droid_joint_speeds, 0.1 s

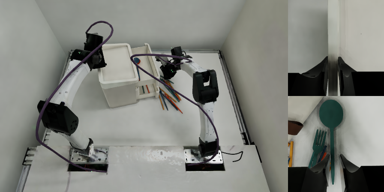R joints 14 134 107 -35 -22 -37, 510 -135 30, 31 46 -83, 83 -56 0, 16. L joints -14 94 96 -50 -20 -20, 415 254 262, 69 18 -70, 25 -97 0, 15. Camera -175 12 950, 50 0 -87, 1 -100 0

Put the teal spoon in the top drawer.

[0.00, 0.01, 0.00, 0.01, 0.00, 0.00, 0.82, 0.00, 0.00, 0.00, 0.00, 0.00, 0.00, 1.00]
